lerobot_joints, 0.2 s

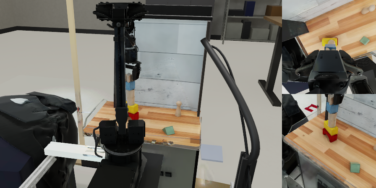R joints 12 6 10 1 74 33, 312 57 170, 3 0 -100, -39 -92 -1, 51. Camera -488 -131 451, 90 16 -39, 18 -98 1
{"j1.pos": 12.4, "j2.pos": 5.6, "j3.pos": 10.1, "j4.pos": 1.0, "j5.pos": 73.7, "j6.pos": 33.5, "grip.pos": 91}

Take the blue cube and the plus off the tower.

{"j1.pos": 12.0, "j2.pos": 6.6, "j3.pos": 12.7, "j4.pos": 1.7, "j5.pos": 70.2, "j6.pos": 34.4, "grip.pos": 90}
